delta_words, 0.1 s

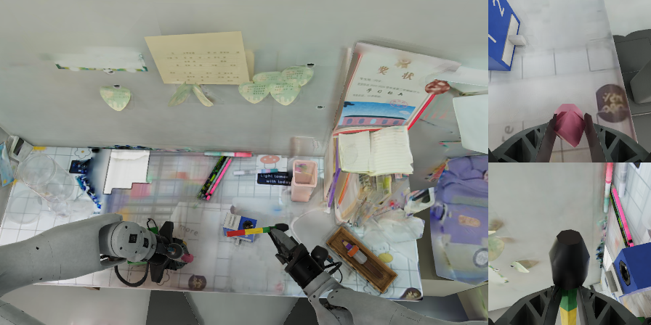R 60 1078 290, -62 7 78, -13 97 -18, 14. L -162 1139 232, 49 87 1, -17 11 -98, 25. Camera 1227, -1 91 41, 100 1 0

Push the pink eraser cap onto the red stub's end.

R right 2 down 6 near 3 cw 2 tipleft 1 close 14 L right 5 up 8 away 6 tipnear 1 ccw 2 tipright 5 close 17
